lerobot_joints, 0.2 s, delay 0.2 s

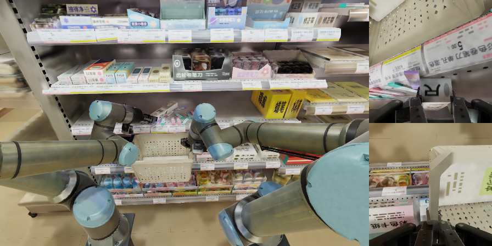R joints 115 -112 142 -145 -94 26, 302 -42 731, 41 11 -91, 1 99 12, 4. L joints 52 -116 148 -180 -87 -2, 423 154 842, 69 -48 -55, 57 82 0, 37. Camera -329 15 1316, 83 -3 -56, -4 -100 -1
{"right_j1.pos": 114.7, "right_j2.pos": -111.9, "right_j3.pos": 141.6, "right_j4.pos": -144.8, "right_j5.pos": -94.5, "right_j6.pos": 26.3, "right_grip.pos": 5, "left_j1.pos": 51.5, "left_j2.pos": -115.7, "left_j3.pos": 148.2, "left_j4.pos": -179.9, "left_j5.pos": -87.1, "left_j6.pos": -1.6, "left_grip.pos": 42}

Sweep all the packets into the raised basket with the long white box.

{"right_j1.pos": 110.0, "right_j2.pos": -115.6, "right_j3.pos": 143.7, "right_j4.pos": -143.4, "right_j5.pos": -92.5, "right_j6.pos": 21.9, "right_grip.pos": 1, "left_j1.pos": 45.5, "left_j2.pos": -115.0, "left_j3.pos": 147.8, "left_j4.pos": -180.0, "left_j5.pos": -82.0, "left_j6.pos": -4.9, "left_grip.pos": 0}
